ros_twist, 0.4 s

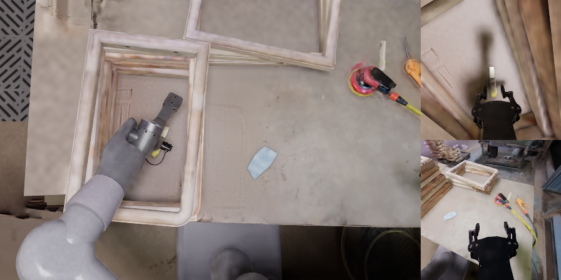R 359 -440 303, 76 29 -58, 36 -93 0, 71. L 466 282 41, 8 -5 -100, -44 -90 1, 41. Camera 340 198 1164, 12 -7 -99, -2 -100 7

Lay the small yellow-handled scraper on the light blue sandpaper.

right_twist: {linear: {x: 0.000, y: 0.000, z: 0.000}, angular: {x: 0.00, y: 0.00, z: 0.00}}
right_gripper: {position: 0.071}
left_twist: {linear: {x: -0.007, y: 0.004, z: -0.015}, angular: {x: 0.00, y: 0.00, z: 0.00}}
left_gripper: {position: 0.040}
